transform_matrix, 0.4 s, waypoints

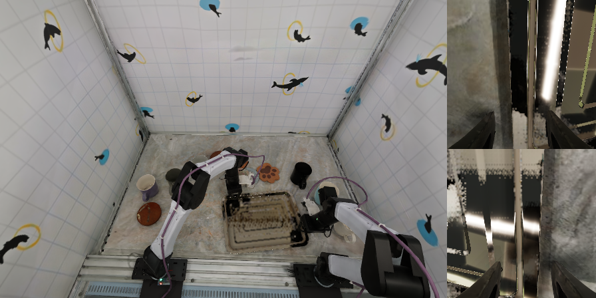R 170 -277 19, 4 27 -96, 13 -96 -26, 41. L 320 18 19, -25 -13 -96, -96 -13 26, 41. Camera -124 46 864, 66 3 -75, 4 -100 -1
right matrix: 0.991 0.127 0.040 0.170 0.111 -0.956 0.270 -0.277 0.072 -0.263 -0.962 0.019; gripper: 0.041
left matrix: 0.160 -0.956 -0.245 0.320 -0.983 -0.131 -0.132 0.018 0.094 0.262 -0.960 0.019; gripper: 0.041

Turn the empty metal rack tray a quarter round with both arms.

right matrix: 0.991 0.126 0.034 0.169 0.113 -0.959 0.262 -0.278 0.065 -0.256 -0.965 0.011; gripper: 0.000
left matrix: 0.163 -0.947 -0.277 0.315 -0.986 -0.145 -0.086 0.025 0.041 0.287 -0.957 -0.004; gripper: 0.000
